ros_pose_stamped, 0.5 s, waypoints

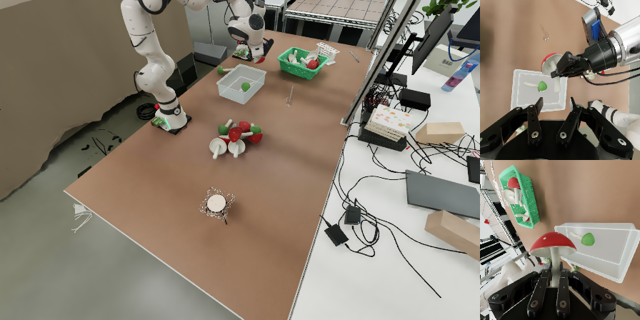R 299 -3 298, -32 62 -72, -20 -78 -59, 18. L 232 22 386, 17 -37 -91, 2 -92 38, 65. Camera 851 -1144 874, -31 51 -80, 87 48 -2
right_pose: {position: {x: 0.2990, y: -0.0033, z: 0.2981}, orientation: {x: -0.925, y: 0.039, z: 0.189, w: 0.327}}
right_gripper: {position: 0.0183}
left_pose: {position: {x: 0.2322, y: 0.0224, z: 0.3858}, orientation: {x: 0.977, y: 0.026, z: 0.083, w: 0.192}}
left_gripper: {position: 0.0651}

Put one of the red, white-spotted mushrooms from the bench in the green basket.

right_pose: {position: {x: 0.2904, y: -0.0034, z: 0.2986}, orientation: {x: -0.925, y: 0.056, z: 0.186, w: 0.327}}
right_gripper: {position: 0.0002}
left_pose: {position: {x: 0.2327, y: 0.0244, z: 0.3862}, orientation: {x: 0.977, y: 0.026, z: 0.086, w: 0.192}}
left_gripper: {position: 0.0647}
